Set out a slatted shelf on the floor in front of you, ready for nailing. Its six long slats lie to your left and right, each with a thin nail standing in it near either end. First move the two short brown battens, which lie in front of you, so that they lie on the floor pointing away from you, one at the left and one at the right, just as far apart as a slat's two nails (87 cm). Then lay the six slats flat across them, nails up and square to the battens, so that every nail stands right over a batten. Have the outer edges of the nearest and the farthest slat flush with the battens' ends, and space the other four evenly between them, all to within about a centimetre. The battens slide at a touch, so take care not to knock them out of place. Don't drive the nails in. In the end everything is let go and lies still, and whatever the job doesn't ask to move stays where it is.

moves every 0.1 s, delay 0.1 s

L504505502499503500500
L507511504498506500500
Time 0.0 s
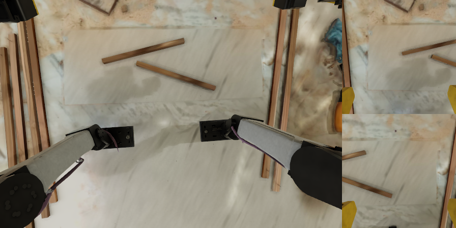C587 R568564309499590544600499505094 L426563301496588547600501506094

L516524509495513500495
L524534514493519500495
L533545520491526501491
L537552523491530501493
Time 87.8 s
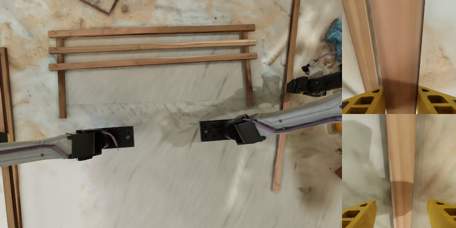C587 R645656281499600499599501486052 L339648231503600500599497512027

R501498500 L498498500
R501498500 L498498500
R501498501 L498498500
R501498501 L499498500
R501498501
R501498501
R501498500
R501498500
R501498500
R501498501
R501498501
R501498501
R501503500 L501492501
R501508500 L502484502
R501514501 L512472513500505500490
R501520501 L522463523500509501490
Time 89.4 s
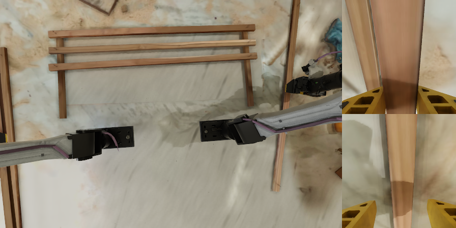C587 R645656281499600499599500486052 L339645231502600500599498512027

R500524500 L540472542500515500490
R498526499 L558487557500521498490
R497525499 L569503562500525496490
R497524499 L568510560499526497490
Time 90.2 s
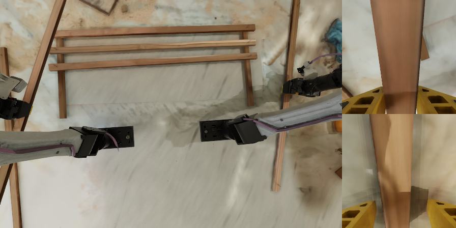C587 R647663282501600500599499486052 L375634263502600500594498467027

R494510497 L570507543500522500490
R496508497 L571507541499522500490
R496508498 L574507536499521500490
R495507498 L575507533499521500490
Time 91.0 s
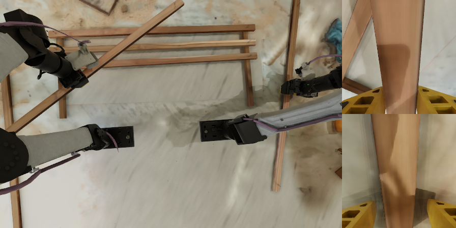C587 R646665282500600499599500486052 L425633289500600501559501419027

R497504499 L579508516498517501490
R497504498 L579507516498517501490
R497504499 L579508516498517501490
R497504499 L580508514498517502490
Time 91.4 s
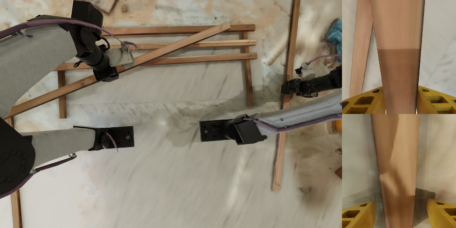C587 R646665282500600499599500486052 L453633295501600502535501406027

R497504499 L580511509497517502490
R498503498 L579514505497517503490
R498503498 L558531502497512503490
R498503499 L538547500497507504490
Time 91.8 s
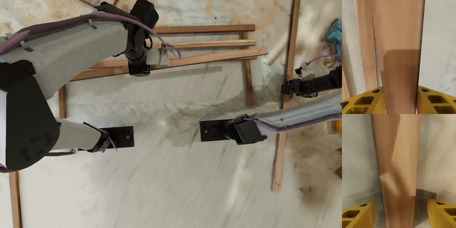C587 R646665282500600499599500486052 L481634298502600502511502401027

R497503499 L515556499497502504490
R497503499 L503557502499499503490
R497503499 L499547503
R498503499 L498538502
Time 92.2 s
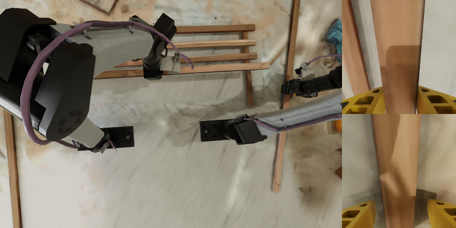C587 R646665282500600499599500486052 L488646298500600499506499400027

R498503499 L498527503
R498503499 L497521501
R498502499 L495518499499499503490
R498502499 L494518496498500504490
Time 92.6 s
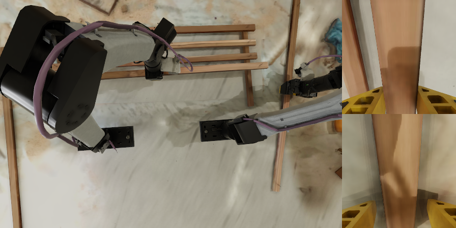C587 R646665281500600499599500486052 L489650299502600502506502400027

R498502499 L493518495497500504490
L493518494497500504490
L493518495497500504490
L493517494497500504490
L493517494497500504490
L493517494497500504490
L493517494497500504490
L493518494497500504490
L493515495497500504490
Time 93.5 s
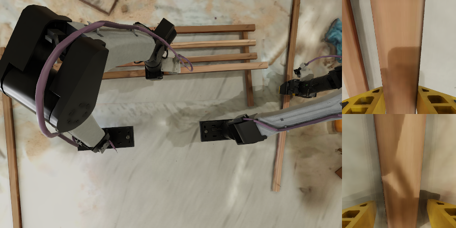C587 R645666281500600499599500486052 L489651299502600501506501400027

L495509497499500503490
L497504499
L498504499
L497504499
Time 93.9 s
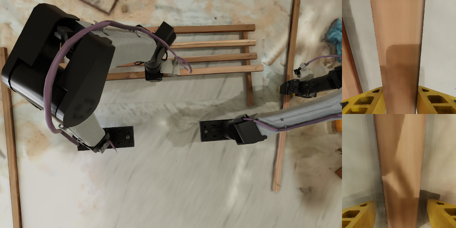C587 R645666281500600499599500486052 L488653298500600500506500400027

L497503499
L497503499
L497503499
L497503499
L497503499
L497503499
L498503499
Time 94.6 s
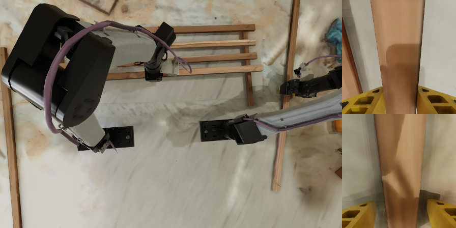C587 R645666281500600499599500486052 L488654298500600500506500400027

L499503499
L500502499
hold
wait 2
R500500500500501500460 L500505498
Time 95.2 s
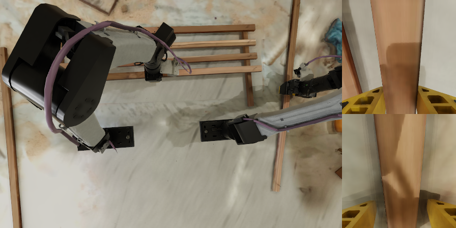C587 R645666281500600499599500486052 L488654298499600500506500400027

R500500500500501500460 L500508497499500500490
R499500500500501501466 L500511495
R500500500500501500473 L501512494498500500490
R500500500500501500473 L502512495
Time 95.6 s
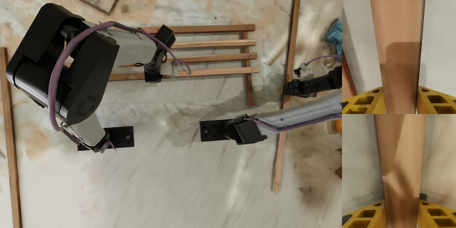C587 R645666281500600499599500486027 L487656297498600499507500400027

R500500500500501500473 L504511496
L504510497
L504510498
R500493500 L504510499
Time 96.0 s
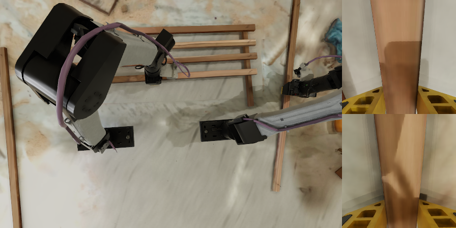C587 R645666281500600499599500486027 L487660297498600499507499400027

R500486500 L503510497
R500469500 L501507496
R500452500 L501507496
R500435500 L501505498
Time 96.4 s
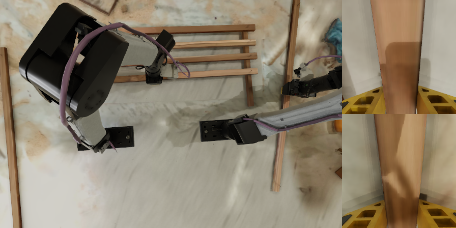C587 R645665281498600499599501486027 L487661297499600499507499400027

R505422502 L501503500500501500490
R511428505502500496490 L502503500
R510439505502500496490 L501503499
R506464502501500497490 L501503499
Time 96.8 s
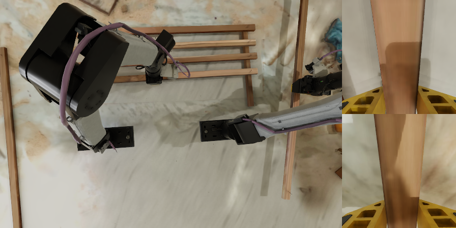C587 R645650281497600498599502486027 L487661297499600499507499400027

R502482500 L502503499
R503490501 L501503500
R504494502502500497490 L501503500
R505493502502500496490 L501503499
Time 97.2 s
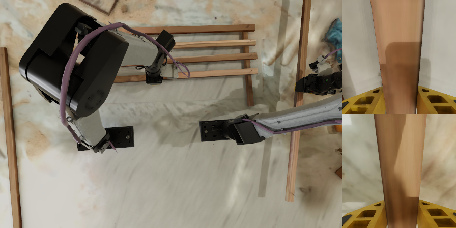C587 R644648281496600497599503486027 L487661297499600499507499400027

R507491503502501496490 L501503499
R508489504502500496490 L501503500
R508488505502500496490 L501503499
R508488504502500496490 L502503499
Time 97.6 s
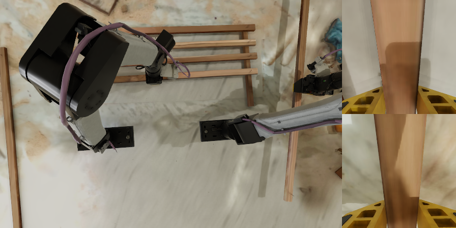C587 R644649280496600497599503486027 L487661297499600499507499400027

R508488504502500496490 L502503499
R508488504502501496490 L501503500
R508488504502500496490 L501503500
R507488504502500497490 L501503499
R507488504502500497490 L502503499
R507488504502500497490 L501503499
R507488504502500497490 L501503499
R507488504502500497490 L501503499
R507482504502500497490 L501503499500501500526
R506476504502500497490 L501503500500501500526
R499468507502498497490 L501503499500501500523
R494459511502496496490 L501502498
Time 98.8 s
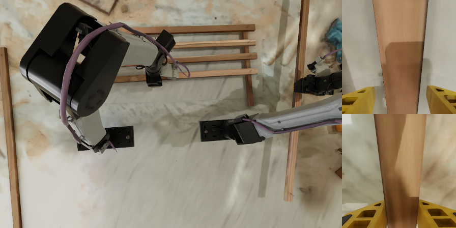C587 R643649280496600497599504486027 L488661297499600500507500400052

R484454515502492496490 L501501498
R473453520503488496490 L500501498
R457465522502484497490 L500492498
R445476522501481499490 L500484497
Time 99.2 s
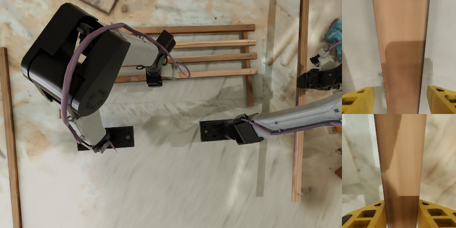C587 R638640285498600498600501494027 L488661298499600500507500400052

R440484522501480499490 L499463497
R442486522502479498490 L500443499
R446485522504479497490 L487429502502496499500
R449484522505480496490 L472427501502493499500
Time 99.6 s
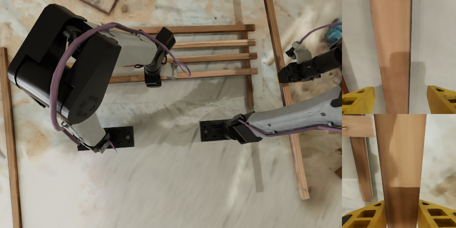C587 R616639290496600495599505516027 L487654297499600499507499400052

R448485522505480496490 L442451493499487501500
R446487520505480496490 L419474488497482502500
R444488517505480497490 L407492481495480502500
R444489515505481497490 L409496479496481501500
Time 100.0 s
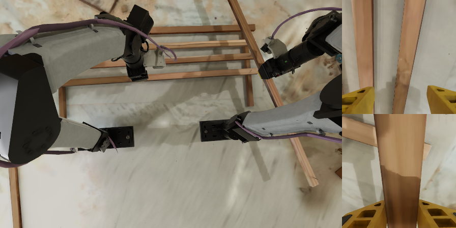C587 R597638296497600495591505541027 L470639297500600502524502403052

R444489513505482498490 L415493482499482500500
R443489512505482498490 L418492483501483499500
R443490509505482499490 L419492480501484499500
R442490507505483499490 L420494476501484500500
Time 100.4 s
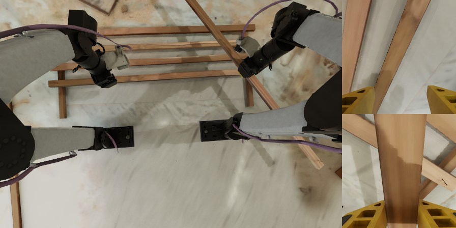C587 R577637298499600494578504562027 L440639291499600499549499413052

R441490504505483500490 L422494472501485500500
R440491502505484500490 L423495470501485499500
R440491500505484500490 L424495467501485499500
R440491498505484501490 L425495466501485500500
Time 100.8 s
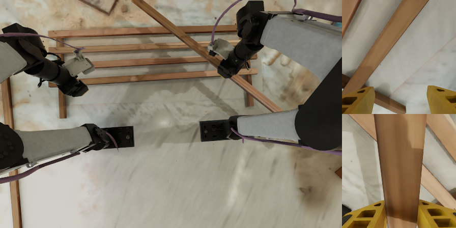C587 R556637298501600495560503580027 L413639282500600498570499429052

R440491496505484501490 L425495466501486500500
R439491495504484502490 L426495464501485500500
R439491494504484502490 L427495459501485499500
R438491494504485502490 L429495456501484499500
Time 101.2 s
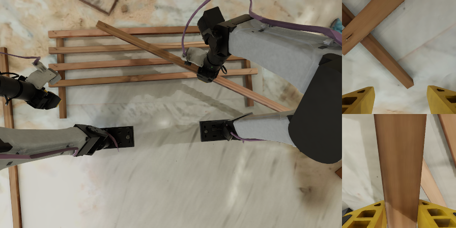C587 R536637294503600496540503592027 L387639270500600499585500448052

R437491492504485503490 L433495452500484499500
R437491489503485503490 L436496450501483498500
R437492487503485503490 L439496446501483498500
R437493486502485503490 L441496443501482497500
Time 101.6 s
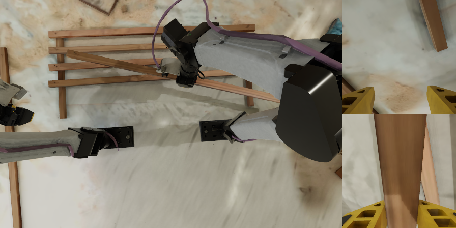C587 R517637289503600498518502598027 L362639254499600499595501469052

R440495483502485503490 L445496441501482497500
R442497482501485503490 L447496441501481497500
R455507486501490502490 L452497439501481496500
R466517491501493503490 L455498437501481495500
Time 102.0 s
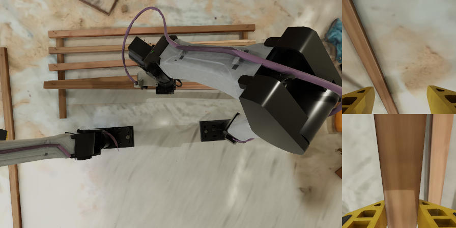C587 R498639282503600499498501600027 L340640234497600499600503491052

R479524497501498503490 L467514447502484495500
R483525501502499504490 L479529459502487494500
R487523503502501504490 L497540479502492493500
R489520503502501504490 L503543492502495494500
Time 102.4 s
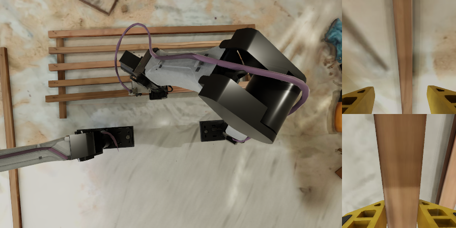C587 R494648280505600498493502600027 L326646216498600499600502509052

R490515502502501504490 L504531500502498497500
R490510502502500505490 L500521501
R490504502502500504490 L500511501
R491499502502500504490 L500506501
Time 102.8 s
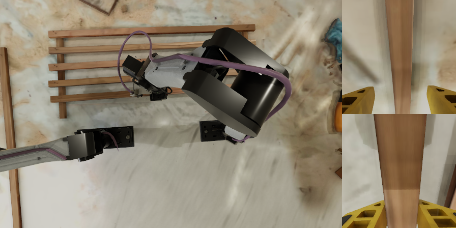C587 R493654280504600498493502600027 L327655215502600499599498511052

R492497502501500503490 L502504501
R493496501501500503490 L503504501
R494496501 L504504501
R494496501 L504504501
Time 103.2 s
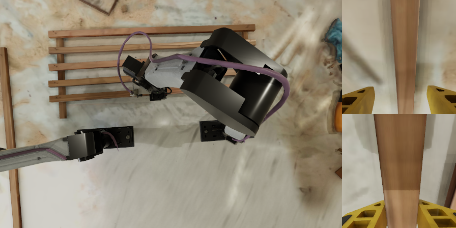C587 R493655280503600499493501600027 L326656215500600499599500511052

R494496501 L505504501
R494496500 L505504502
R494496500 L505504501
R494496500 L505504501
R494496500 L505503502
R494496500 L505503501
R494496501 L505503501
R495496501 L505503502
R496496501 L505504502
R496496501 L505504501
R496496501 L505503501
R496496501 L505503501
R496496501 L505503502
R496496501 L505503502
R496496501 L505503501
R496496501 L505504501
R497496502 L505503501
R497497502 L505503501
R497497502 L505503501
R497497502 L505503502
R496501502 L506508502
R496505502 L506512502
R495509501502500502490 L507516502502499498500
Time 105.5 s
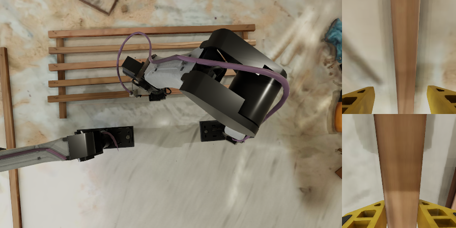C587 R492655280502600499493501600027 L326656215501600499599500511052

R497513501 L506518502
R499517499 L506518502
R504521498 L504517502502498499500
R507523497499501497490 L502516501
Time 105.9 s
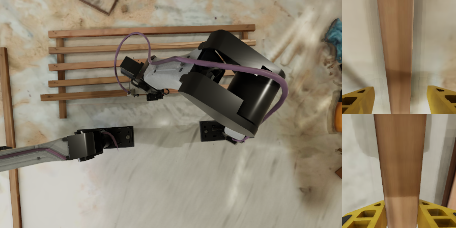C587 R488656281498600502493498600027 L328661215502600499599498511052

R509522497499501497490 L501515501
R508517497499500497490 L501514502
R506513498 L501513502
R504511499 L501510502
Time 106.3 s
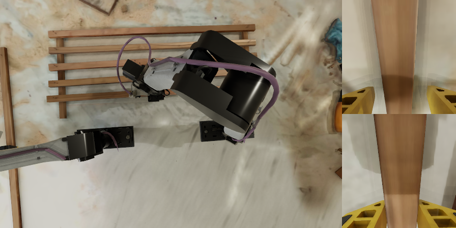C587 R490659280500600501493499600027 L328665215502600499599498512052

R504510499 L502507502
R504510499 L501503502501500500500
R504510499 L499501502
R504510499
R504510499
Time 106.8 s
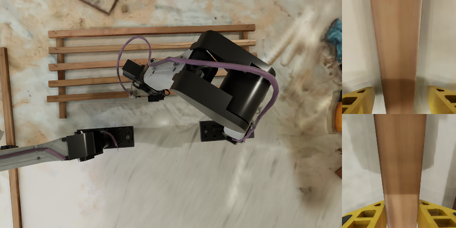C587 R490659280500600501493499600027 L328666215502600499599498512052

R503509499
R502506500
R500503501
R500503501
